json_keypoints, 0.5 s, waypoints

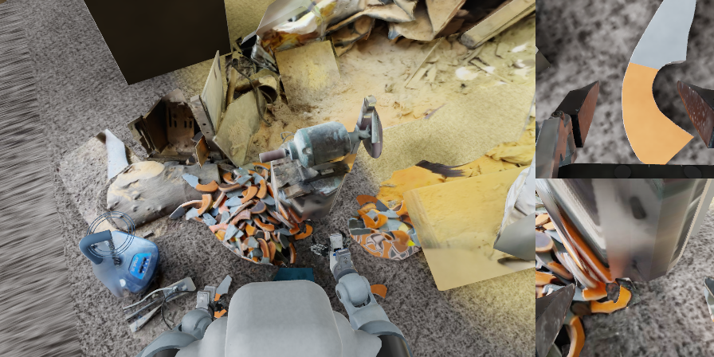R 427 -209 245, 81 11 -57, 14 -99 1, 101. L 245 236 46, 42 -5 -91, -13 -99 -1, 64. Camera 0 11 1560, 45 -1 -89, -5 -100 -2
{"right": {"points": [329.6, -222.6, 313.0, 418.5, -149.3, 243.8, 436.1, -269.4, 245.5]}, "left": {"points": [194.4, 242.1, 155.3, 239.2, 194.6, 46.3, 250.1, 277.6, 46.7]}}

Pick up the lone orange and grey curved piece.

{"left": {"points": [194.6, 242.2, 127.4, 240.1, 201.7, 18.3, 249.1, 270.5, 18.6]}}
